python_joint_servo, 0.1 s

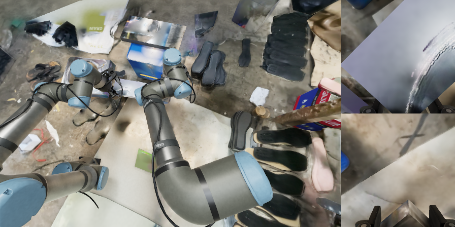R joints -65 -100 -105 -67 97 75, 514 -176 159, -7 6 -100, -76 -65 2, 65. L joints -91 -93 -115 -59 88 48, 476 149 158, 6 -7 -100, -76 -65 0, 60. Camera 190 -261 980, 22 8 -97, 11 -99 -5
right.servo_j([-1.128, -1.747, -1.836, -1.162, 1.686, 1.304])
right.gripper.move(0.065)
left.servo_j([-1.591, -1.616, -2.009, -1.038, 1.532, 0.832])
left.gripper.move(0.060)

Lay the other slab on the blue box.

right.servo_j([-1.132, -1.740, -1.795, -1.200, 1.691, 1.297])
right.gripper.move(0.043)
left.servo_j([-1.593, -1.609, -1.969, -1.075, 1.525, 0.832])
left.gripper.move(0.042)
